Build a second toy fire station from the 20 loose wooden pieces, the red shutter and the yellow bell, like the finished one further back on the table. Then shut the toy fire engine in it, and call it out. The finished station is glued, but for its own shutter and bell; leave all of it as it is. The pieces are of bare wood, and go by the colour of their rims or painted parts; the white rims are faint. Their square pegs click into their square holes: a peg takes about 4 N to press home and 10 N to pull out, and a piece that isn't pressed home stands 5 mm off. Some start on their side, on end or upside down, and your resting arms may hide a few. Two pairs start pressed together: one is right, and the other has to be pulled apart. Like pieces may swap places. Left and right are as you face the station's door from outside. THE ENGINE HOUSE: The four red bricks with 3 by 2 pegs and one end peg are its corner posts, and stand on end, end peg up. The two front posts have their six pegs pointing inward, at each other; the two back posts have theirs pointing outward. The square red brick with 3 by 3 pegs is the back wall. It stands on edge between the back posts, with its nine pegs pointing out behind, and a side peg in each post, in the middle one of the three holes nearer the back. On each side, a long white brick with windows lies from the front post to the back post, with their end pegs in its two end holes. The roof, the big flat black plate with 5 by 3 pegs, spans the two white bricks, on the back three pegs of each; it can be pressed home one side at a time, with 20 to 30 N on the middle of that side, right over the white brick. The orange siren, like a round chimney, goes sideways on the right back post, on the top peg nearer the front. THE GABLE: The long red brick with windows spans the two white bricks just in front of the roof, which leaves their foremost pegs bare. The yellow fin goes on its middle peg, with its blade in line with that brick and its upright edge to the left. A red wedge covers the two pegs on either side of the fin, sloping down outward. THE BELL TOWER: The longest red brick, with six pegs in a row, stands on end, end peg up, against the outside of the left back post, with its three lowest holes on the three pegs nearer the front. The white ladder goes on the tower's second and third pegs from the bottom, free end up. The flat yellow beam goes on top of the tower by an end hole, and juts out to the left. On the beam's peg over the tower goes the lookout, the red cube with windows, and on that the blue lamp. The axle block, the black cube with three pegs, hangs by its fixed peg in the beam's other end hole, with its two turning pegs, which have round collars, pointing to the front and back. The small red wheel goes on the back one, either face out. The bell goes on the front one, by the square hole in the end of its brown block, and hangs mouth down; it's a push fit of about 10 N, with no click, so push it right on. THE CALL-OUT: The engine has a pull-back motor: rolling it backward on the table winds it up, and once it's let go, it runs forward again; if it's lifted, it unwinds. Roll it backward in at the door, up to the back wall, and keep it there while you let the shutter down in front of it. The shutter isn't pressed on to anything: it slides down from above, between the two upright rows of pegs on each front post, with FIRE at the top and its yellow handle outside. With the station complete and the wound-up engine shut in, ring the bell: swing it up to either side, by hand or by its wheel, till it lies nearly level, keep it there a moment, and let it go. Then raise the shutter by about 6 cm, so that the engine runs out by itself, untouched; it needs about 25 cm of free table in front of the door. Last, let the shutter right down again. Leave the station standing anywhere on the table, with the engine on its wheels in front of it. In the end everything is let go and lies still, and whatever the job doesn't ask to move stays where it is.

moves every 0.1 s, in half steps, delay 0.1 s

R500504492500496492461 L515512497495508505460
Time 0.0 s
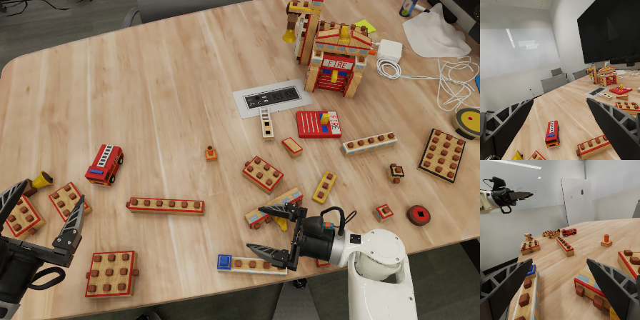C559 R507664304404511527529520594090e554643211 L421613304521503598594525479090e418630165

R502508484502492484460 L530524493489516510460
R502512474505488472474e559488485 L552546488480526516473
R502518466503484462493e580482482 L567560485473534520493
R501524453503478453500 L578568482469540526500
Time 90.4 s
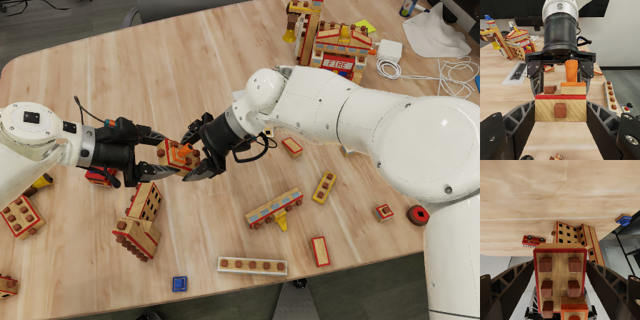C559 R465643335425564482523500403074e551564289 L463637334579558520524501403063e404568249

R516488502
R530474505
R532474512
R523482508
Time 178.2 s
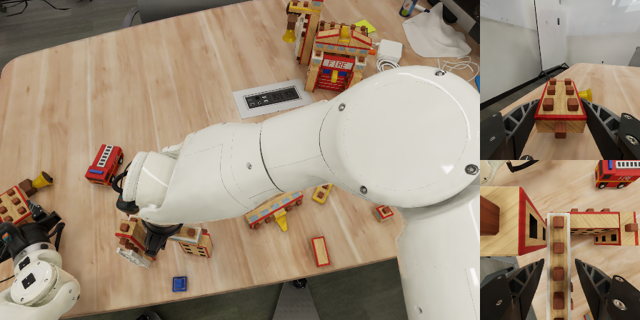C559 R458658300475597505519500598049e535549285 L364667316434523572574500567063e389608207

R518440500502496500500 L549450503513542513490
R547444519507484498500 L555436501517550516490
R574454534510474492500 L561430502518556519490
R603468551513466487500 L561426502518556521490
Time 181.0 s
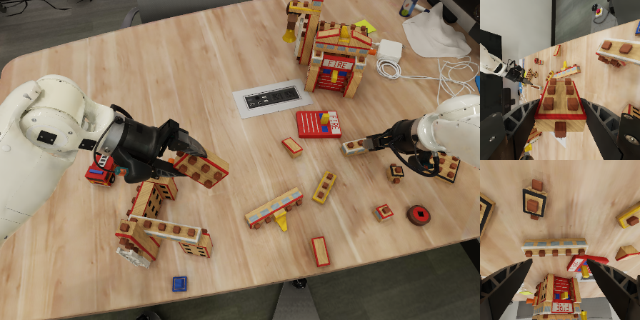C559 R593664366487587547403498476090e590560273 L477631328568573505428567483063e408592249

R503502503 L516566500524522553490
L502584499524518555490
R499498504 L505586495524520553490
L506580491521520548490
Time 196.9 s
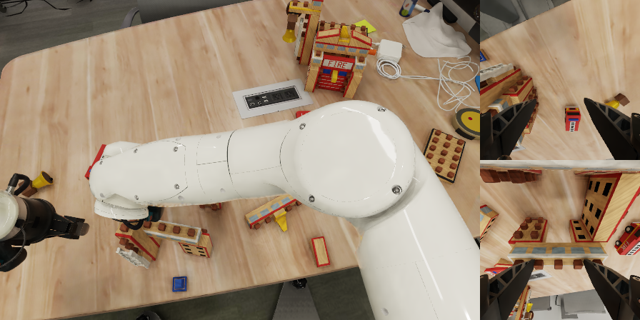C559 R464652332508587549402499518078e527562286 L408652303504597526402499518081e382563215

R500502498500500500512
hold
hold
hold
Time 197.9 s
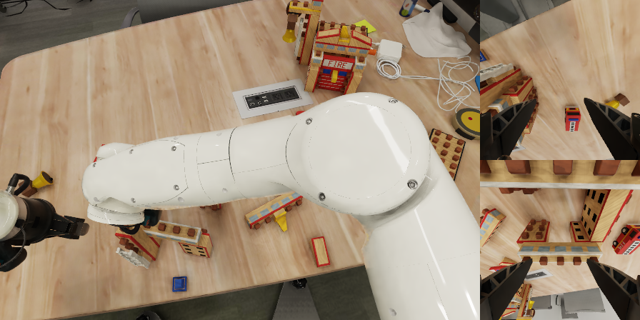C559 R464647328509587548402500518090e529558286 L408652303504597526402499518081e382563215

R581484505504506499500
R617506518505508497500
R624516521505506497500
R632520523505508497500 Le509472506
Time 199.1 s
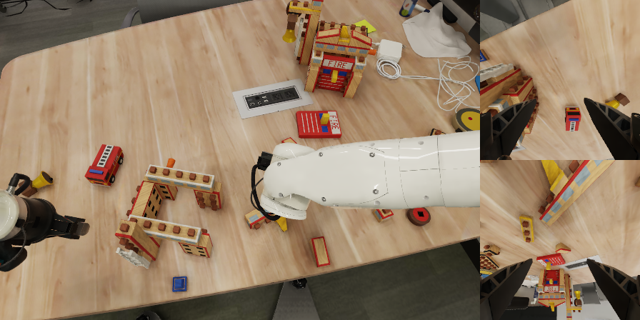C559 R534653340520581556405501533090e580557279 L408652303504597526402499519081e385554218

R631524521504508499500
R632520523505510497500 Le510476509
R633520521505510497500 Le512472509
R632518523506510499500e561532443
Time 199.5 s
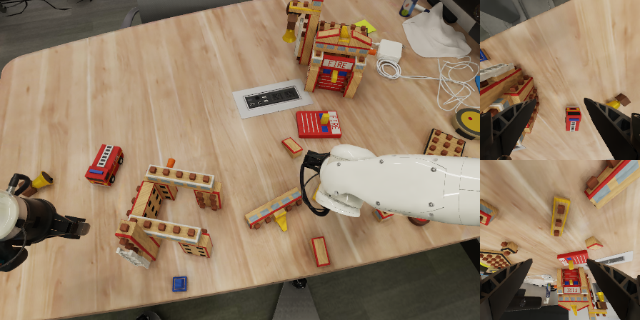C559 R561658344524579557407501538090e595561269 L408652303504597526402499518081e386553219

R635520522504510499500e555536443
R634522524505510497500
R634520526507510498500
R635522520505510497500 Le512478509
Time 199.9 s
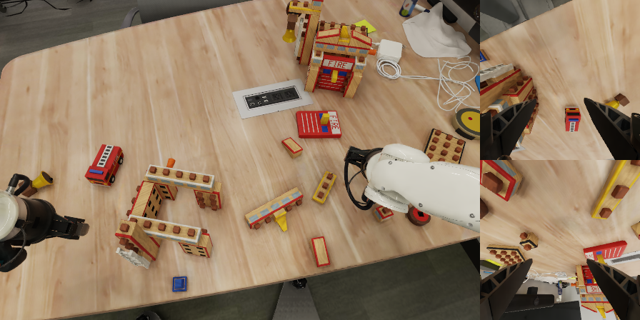C559 R587662349528576559409500543090e605567260 L408652303504597526402499518081e387551219

R637522520505510497500 Le512476509
R637522522505510497500 L496500499
R637522520503510497500e506526493
R626520516503510497500e500526500
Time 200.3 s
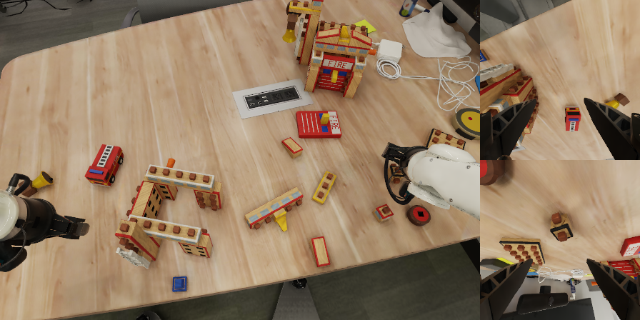C559 R614667354532574560412500548090e607570257 L408652303504597526402499519081e388549220

R618518516505510497500
R593514516503506497500 Le511482507
R577510512503504497500 Le511482507
R552508506
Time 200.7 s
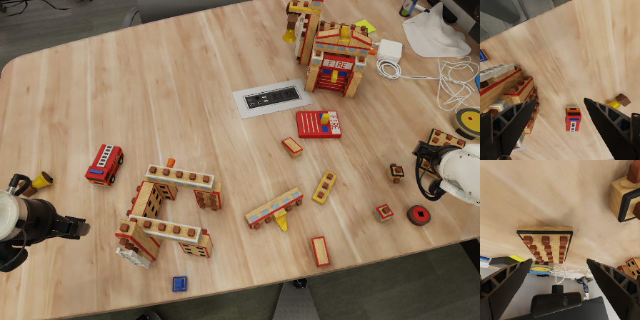C559 R635670358536572560414499552090e606574258 L408652303504597526402499519081e389548221

R536506503500504498500
R516504504
R503500503
hold
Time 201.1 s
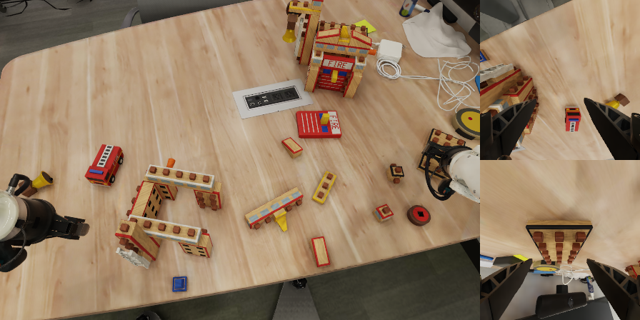C559 R641671358537571560415500553090e604576260 L408652303504597526402499519081e389547221

hold
hold
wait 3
R509512514
R516524527
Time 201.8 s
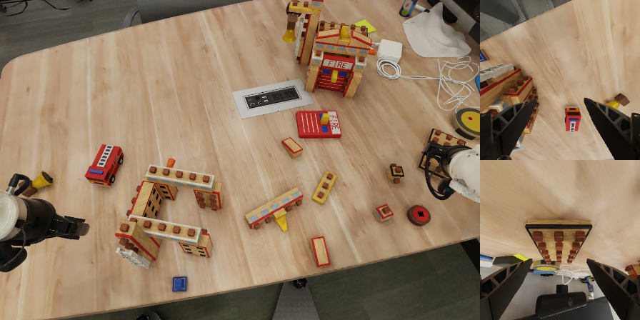C559 R641671359537571560415499553090e603576261 L408652303504597526402499519081e389547221

R520532527
R521532524
R516526518
R513520513
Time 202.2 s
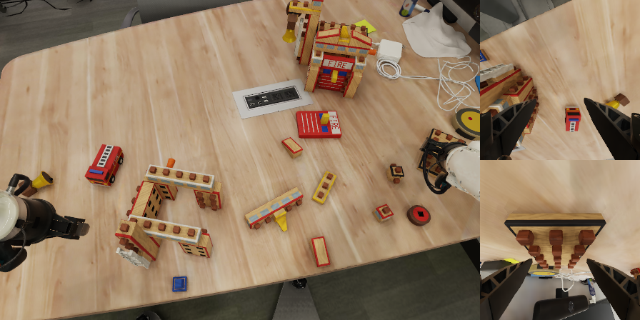C559 R644677365537571560415499553090e597583268 L408652303504597526402499519081e389547221

R509512506
R505508503
R503504503500500500460
R502502500500498500460
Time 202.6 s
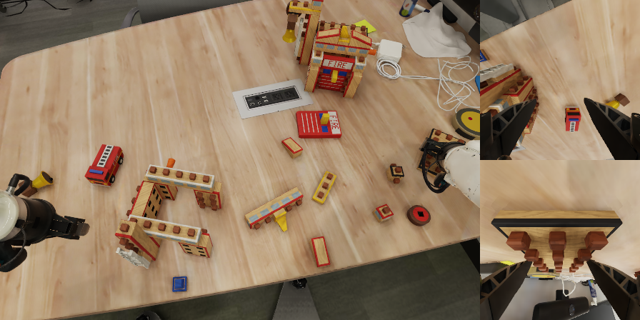C559 R646679366537571560415500553084e593588270 L408652303504597526402499519081e389547221

R500502500500498500460
R500502498500500500460
R502502499500500500460
R500488498
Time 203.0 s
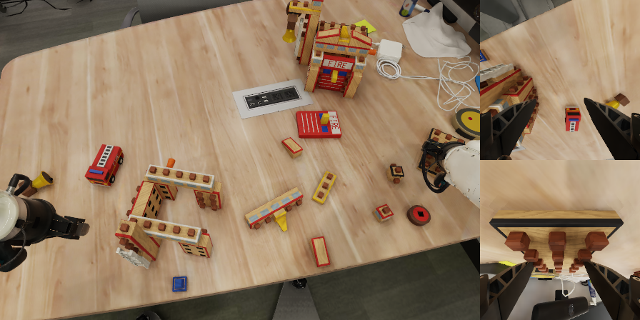C559 R646679367537571560415499553078e594587270 L408652303504597526402499519081e389547221

R500474498
R501444502
R503426505
R501448506
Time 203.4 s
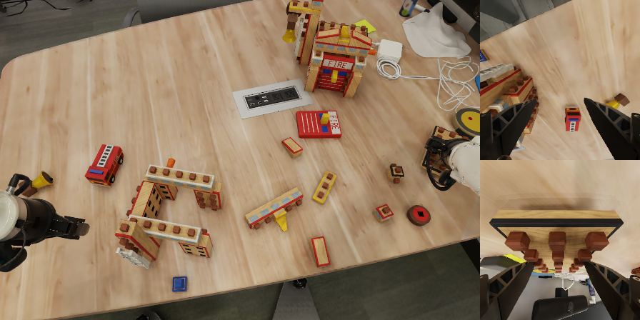C559 R646673366537571559415500553078e597582268 L408652303504597526402499519081e389547221

R499480504
hold
R504498501
R502496500
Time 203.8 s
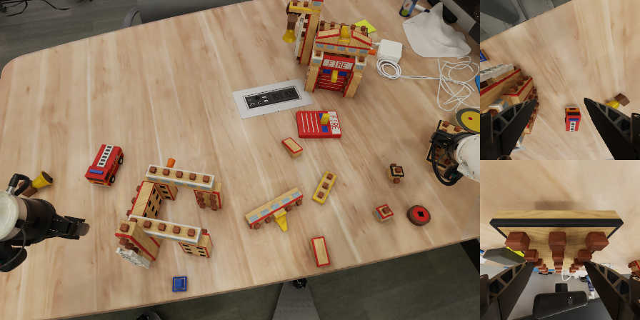C559 R646668366537571560415499553078e599578267 L408652303504597526402499519081e389547221

R502498500
hold
hold
hold
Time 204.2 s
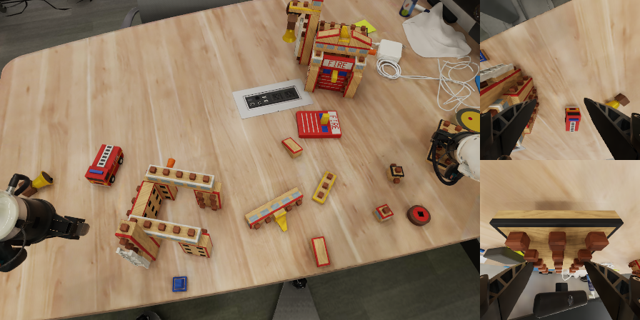C559 R646668366537571560415499553078e599578266 L408652303504597526402499519081e389547221

hold
R482492500
R463482499
R432468502500496500490
R411460501
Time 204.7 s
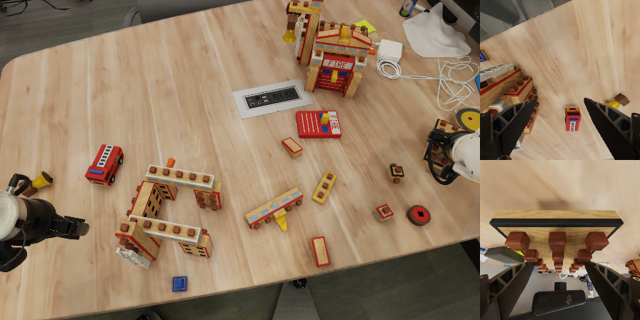C559 R641666366538571560415501553078e601576265 L408652303504597526402499519081e389547221

R387468502501494502490
R374476503501492502490
R367490499501492502490
R366496501501492502490e494506509
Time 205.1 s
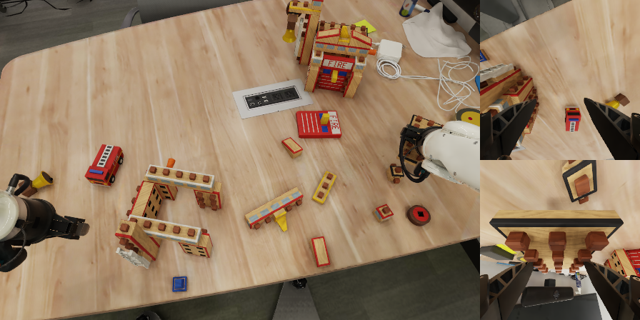C559 R620661365536571561413501550078e603571262 L408652303504597526402499519081e389547221

R367520499500490502490e482516523
R373538498500492502490
R402554495498494501490
R431558498
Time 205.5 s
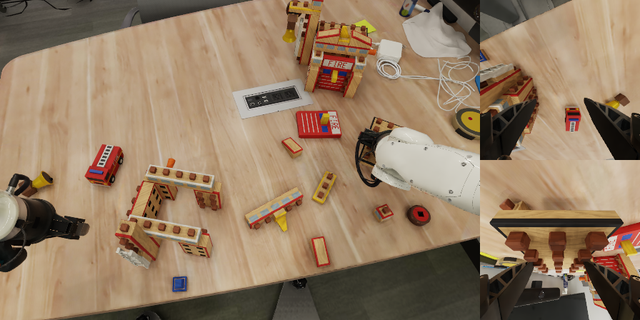C559 R594665365532571563411499546078e599573267 L408652303504597526402499519081e389547221

R468556496
R486550499
R500536500
R498526500
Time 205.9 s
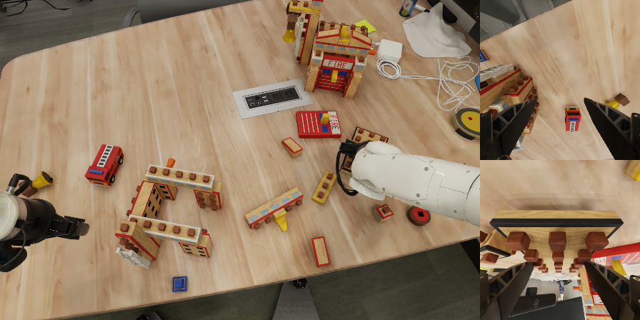C559 R588676365531571563411499545078e593577272 L408652303504597526402499519081e389547221

R498514501
R498508501
R498504501
hold
